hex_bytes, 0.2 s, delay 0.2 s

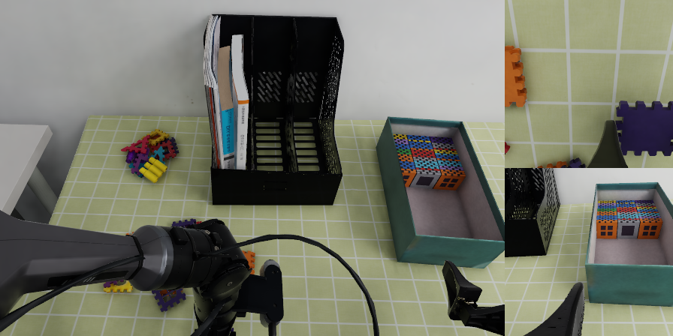R 329 478 221, -2 36 93, 100 5 0, 100. L -44 588 186, -5 100 -1, 0 -1 -100, 47. Camera 629, 1 76 65, 100 -1 0

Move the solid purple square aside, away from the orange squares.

8008008008008008000007FC8037FA800800800A73
